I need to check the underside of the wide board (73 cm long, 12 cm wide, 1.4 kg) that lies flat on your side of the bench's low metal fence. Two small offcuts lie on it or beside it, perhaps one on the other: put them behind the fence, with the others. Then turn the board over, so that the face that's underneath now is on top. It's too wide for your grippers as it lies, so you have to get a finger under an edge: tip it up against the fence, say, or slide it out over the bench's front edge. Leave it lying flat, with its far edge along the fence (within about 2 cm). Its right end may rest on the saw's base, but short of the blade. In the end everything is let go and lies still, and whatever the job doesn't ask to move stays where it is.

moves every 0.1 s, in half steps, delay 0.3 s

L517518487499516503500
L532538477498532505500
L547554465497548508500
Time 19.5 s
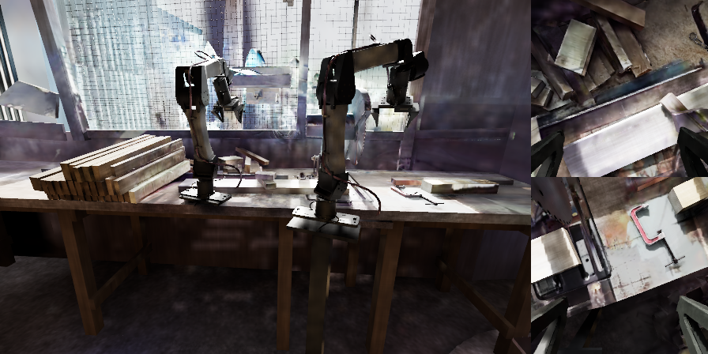C515 R611515479520588543591499459090 L460515550519588543592500460090

L552552463498554507500
L555548464502558506500
L556546466501558504500
L556548466501560504500
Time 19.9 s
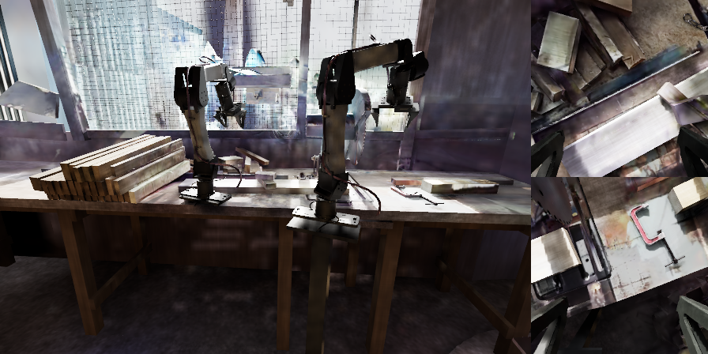C515 R611515479520588543591499459090 L464522546521591536585501448090

L556548466501560504500
L557550463501560504500
L556548462501560504500
L554548462501558504500
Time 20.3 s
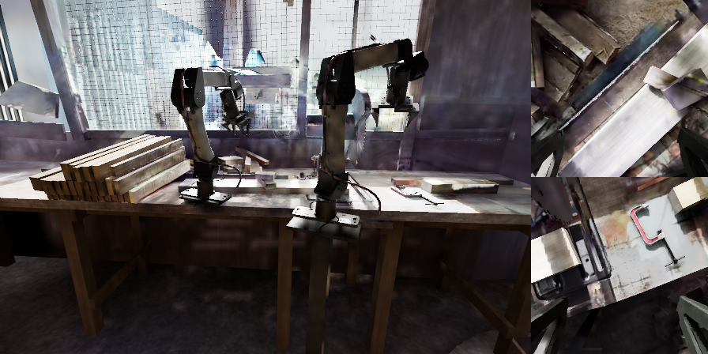C515 R611515479520588543591499459090 L471531540526593527567503426090

L554550462500558504500
L554554462497558503500
L555558464495558504500
L554560462495558504500
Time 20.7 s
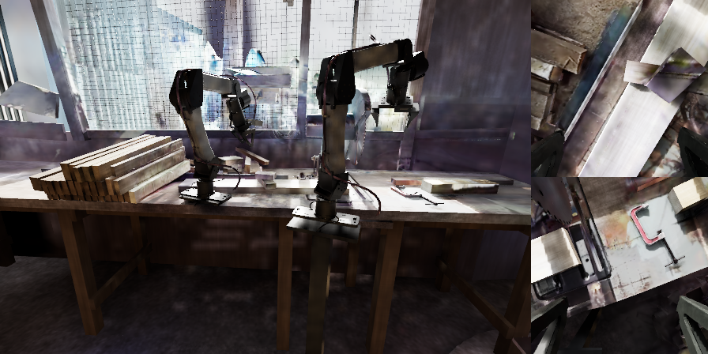C515 R611515479520588543591499459090 L479540534529594518543504410090

L553558460495558504500
L538538471496542501500
L535536474496540501500
L533534475496536501500
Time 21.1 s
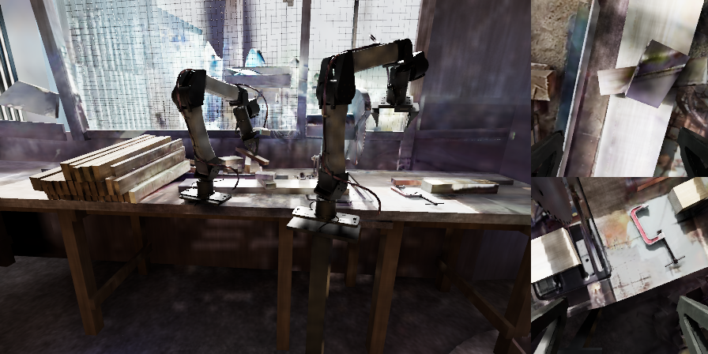C515 R611515479520588543591499459090 L487549529529595508516503401090

L533538468495538504500
L522530473494528502500
L517524478494524502500
L516522479494522500500
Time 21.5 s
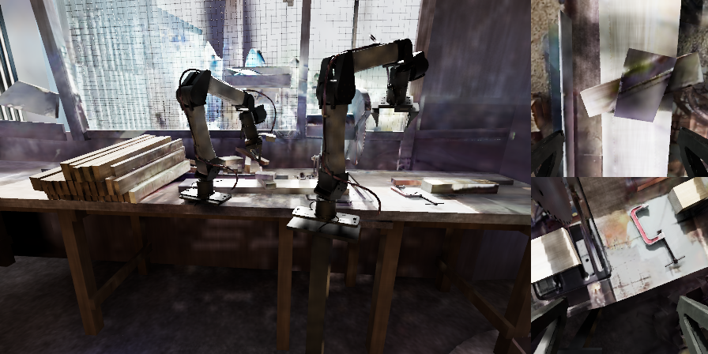C515 R611515479520588543591499459090 L492554526528596502497503400090

L517524477493522503500
L514522475493520503500
L512520476493518503500
L510520477492516501500
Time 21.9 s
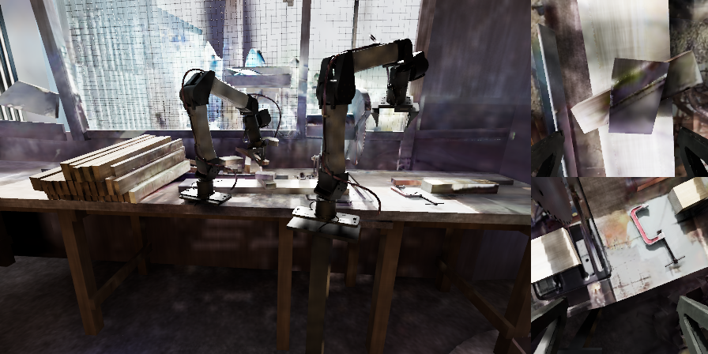C515 R611515479520588543591499459090 L495558524526596499486503401090

L509520477493516503500
L509520477493516503500
L505516479492512501500
L502512482492510501500
